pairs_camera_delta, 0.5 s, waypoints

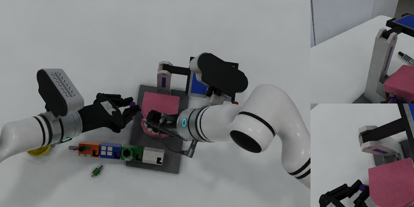R 5 45 936, -40 7 91, 83 45 33, 15. L -51 5 985, 72 -21 66, 58 70 -42, 11. Camera 1029, 0 -33 -94

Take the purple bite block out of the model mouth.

R: position x=+3 y=-28 z=-16 rotation rx=-16.1 ry=-2.4 rz=+0.9 grip=-15 | L: position x=-1 y=-4 z=-9 rotation rx=-7.5 ry=-1.1 rz=+0.8 grip=-11
